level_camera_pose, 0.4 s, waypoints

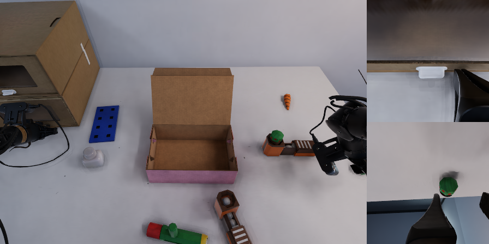R 452 509 303, 58 81 6, -5 -5 100, 55. L -465 558 460, -3 68 73, 100 0 4, 0. Camera 575, -1 76 65, 100 1 0
R613627326558581506495495600055 L384639365497568573600500504000

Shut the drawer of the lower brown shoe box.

R614627326558582504493500600056 L384638366496567574600500505000
